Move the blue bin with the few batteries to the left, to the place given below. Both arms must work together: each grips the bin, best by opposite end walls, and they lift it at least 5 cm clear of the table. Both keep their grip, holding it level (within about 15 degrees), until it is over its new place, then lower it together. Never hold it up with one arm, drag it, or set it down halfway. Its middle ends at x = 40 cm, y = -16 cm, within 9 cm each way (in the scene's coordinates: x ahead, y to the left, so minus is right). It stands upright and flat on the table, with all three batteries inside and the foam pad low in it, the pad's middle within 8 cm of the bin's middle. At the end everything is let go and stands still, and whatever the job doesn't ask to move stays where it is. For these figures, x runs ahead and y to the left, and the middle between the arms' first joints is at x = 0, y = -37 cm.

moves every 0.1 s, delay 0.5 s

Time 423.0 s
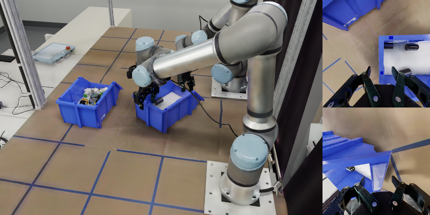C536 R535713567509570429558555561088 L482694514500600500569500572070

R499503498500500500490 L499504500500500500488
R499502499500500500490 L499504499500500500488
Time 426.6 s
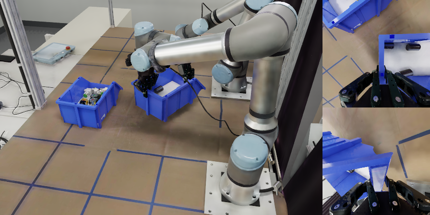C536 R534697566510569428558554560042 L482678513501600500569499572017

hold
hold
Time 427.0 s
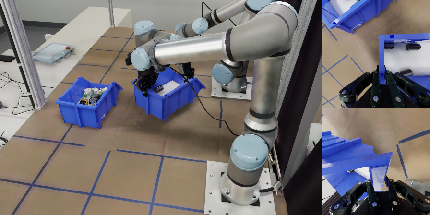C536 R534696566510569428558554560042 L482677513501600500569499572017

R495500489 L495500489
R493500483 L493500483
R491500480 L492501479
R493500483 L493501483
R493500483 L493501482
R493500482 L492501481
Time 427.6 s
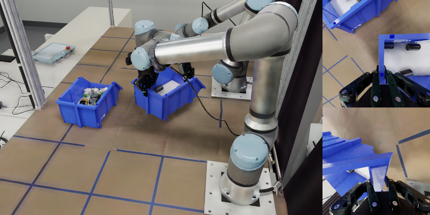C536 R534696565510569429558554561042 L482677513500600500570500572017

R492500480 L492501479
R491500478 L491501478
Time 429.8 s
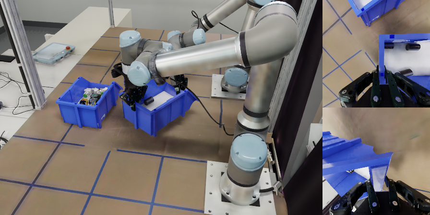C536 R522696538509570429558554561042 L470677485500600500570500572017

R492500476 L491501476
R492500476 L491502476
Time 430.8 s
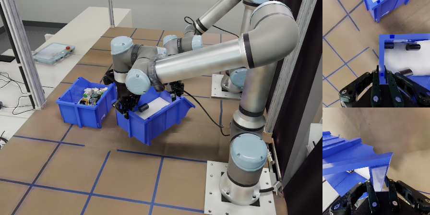C536 R516696524509570429558554561042 L464677472500600500570500572017

R491500476 L491501476
R491500476 L491501476
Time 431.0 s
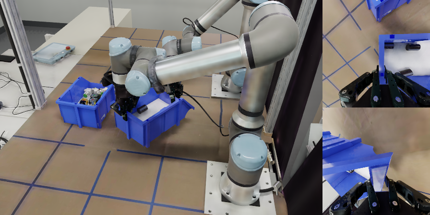C536 R515696521509570429558554561042 L463677469500600500570500572017

R491500476 L491501476
R491500476 L491501476
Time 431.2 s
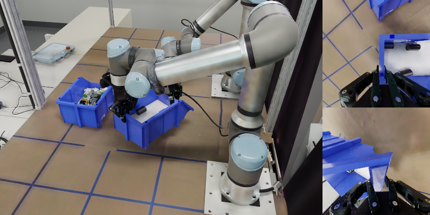C536 R514696519509570429558554561042 L462677466500600500570500572017

R491500476 L490501476
R491500476 L491501476
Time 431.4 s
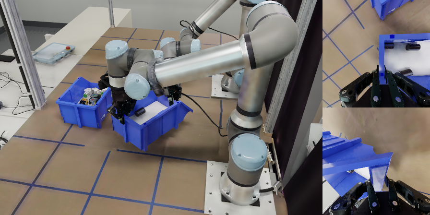C536 R513696516509570429558554561042 L461677464500600500570500572017

R492502477 L491503477
R492503478 L491504478
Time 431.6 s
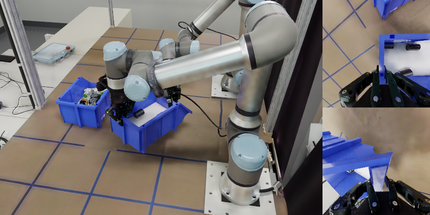C536 R512696513509570429558554561042 L459677461500600500570500572017

R493504480 L492506480
R494504482 L492506482
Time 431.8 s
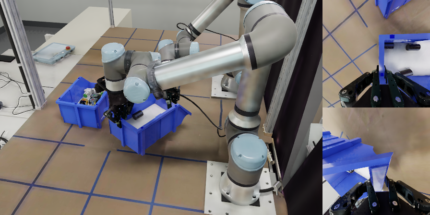C536 R510696511509570429558554561042 L458677458500600500570500572017

R495506484 L493507484
R496508486 L494509486
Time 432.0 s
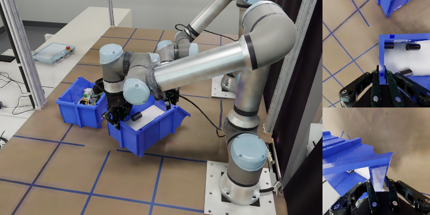C536 R509696508509570429558554561042 L457676455500600500570500572017

R497509488 L495510488
R497509490 L496511490
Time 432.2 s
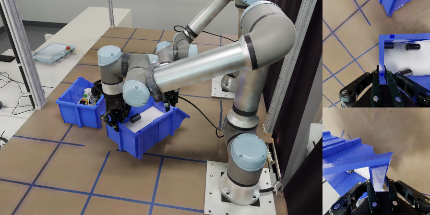C536 R508696505509570429558554561042 L456677453500600500570500572017

R498509491 L496510491
R498508492 L497510492
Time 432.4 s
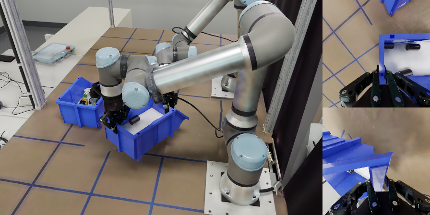C536 R507697503509570429558554561042 L455677451500600500570500572017

R499507493 L497508493
R500507494 L498508494
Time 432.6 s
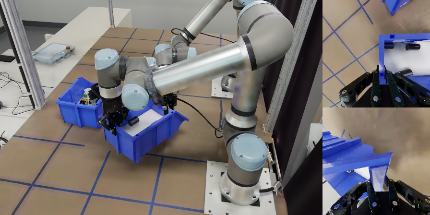C536 R507698502509570429558554561042 L455678450500600500570500572017

R500507495 L498508495
R500507496 L499509496
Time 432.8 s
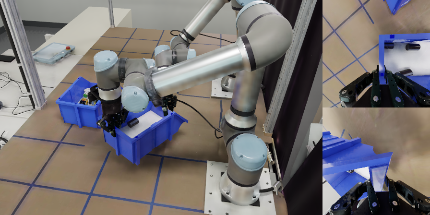C536 R506699501509570429558554561042 L454679448500600500570500572017

R501507497 L499509497
R501506497 L499508497
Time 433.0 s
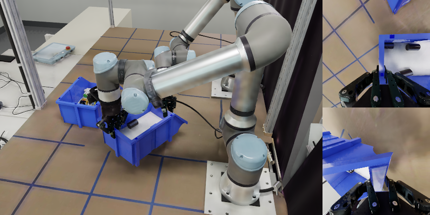C536 R506700500509570429558554561042 L454680448500600500570500572017

R501506498 L499508497
R501505498 L499507498
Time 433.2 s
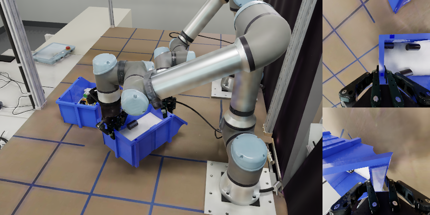C536 R505700500509570429558554561042 L454681447500600500570500572017

R501505498 L499507498
R501505498 L499507498
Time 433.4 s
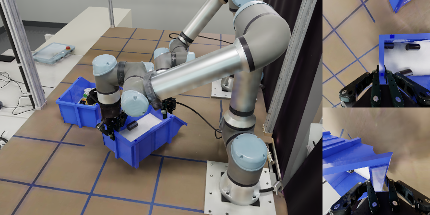C536 R505701499509570429558554561042 L454681447500600500570500572017

R501505498 L500506498
R501505498 L500506498
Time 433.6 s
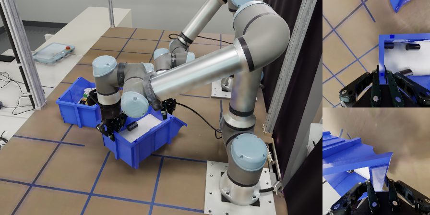C536 R505702499509570429558554561042 L453682447500600500570500572017

R502505498 L500506498
R502505498 L500506498
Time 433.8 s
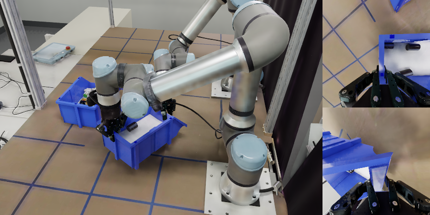C536 R505702499509570429558554561042 L453683447500600500570500572017

R502505498 L500507498
R502505498 L500507498
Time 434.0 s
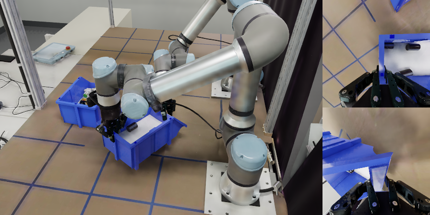C536 R505703499509570429558554561042 L453683446500600500570500572017

R502504498 L500506498
R502503498 L500505498
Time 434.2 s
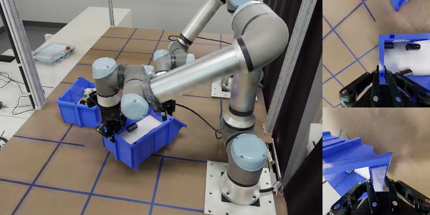C536 R505703499509570429558554561042 L453684446500600500570500572017

R502502498 L500504498
R502501498 L500503498
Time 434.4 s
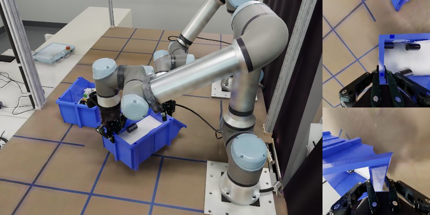C536 R505704499509570429558554561042 L453684446500600500570500572017

R502501498 L500503499
R502501499 L500502499
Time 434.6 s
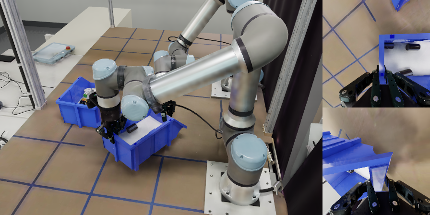C536 R505704499509570429558554561042 L453685446500600500570500572017

R502501499 L500502499
R502501499 L500502499
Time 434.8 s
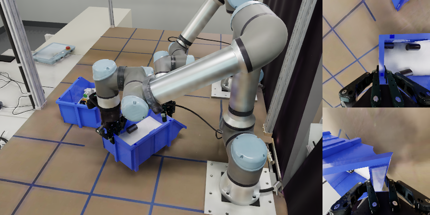C536 R505705498509570429558554561042 L453685446500600500570500572017

R502501499 L500502499
R502501499 L500502499
R502501499 L500502499
R502501499 L500502499
R502501499 L500502499
R502500499 L500502499
R502500499 L500502499
L500502499
R502504499 L500506499
R502508499 L500509499
R501511499 L500512499
R501513499 L500513499
R501513499 L500514499
R502512499 L500513499
R502511499 L500512499
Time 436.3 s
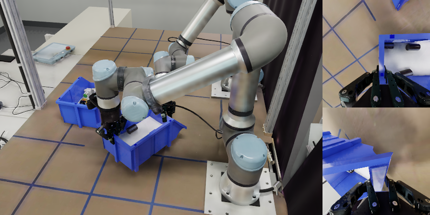C536 R505705498509570429558554561042 L453686446500600500570500572017

R502510499 L500511499
R502509499 L500510499
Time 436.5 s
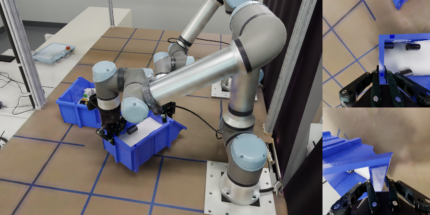C536 R505706498509570429558554561042 L453687446500600500570500572017

R502508499 L500509499
R502508499 L500508499
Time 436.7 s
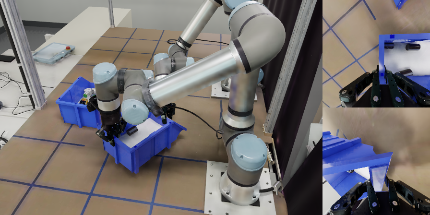C536 R505708498509570429558554561042 L453688446500600500570500572017

R502507499 L500508500
R502507499 L500507500
